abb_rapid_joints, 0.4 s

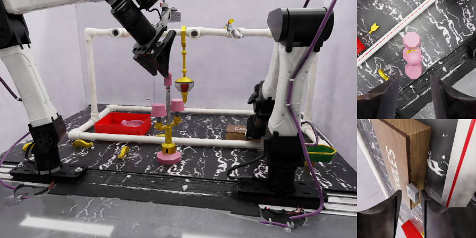R joints 5 83 16 25 7 97, 328 -266 37, 76 -7 -65, -64 5 -76, 31. L joints -75 77 86 -60 -23 -30, 129 13 281, 53 -46 -71, -61 -79 6, 48. Camera -589 -155 383, 94 15 -31, 16 -99 0
T_ROB_R: MoveAbsJ [4.8,82.5,16.4,25.1,7.0,96.7], vmax, fine, tool0;
T_ROB_R: g_MoveTo 31.1;
T_ROB_L: MoveAbsJ [-75.1,76.9,86.3,-60.4,-23.0,-30.2], vmax, fine, tool0;
T_ROB_L: g_MoveTo 48.0;

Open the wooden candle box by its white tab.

T_ROB_R: MoveAbsJ [4.6,76.8,16.7,22.5,7.2,96.2], vmax, fine, tool0;
T_ROB_L: g_MoveTo 48.4;
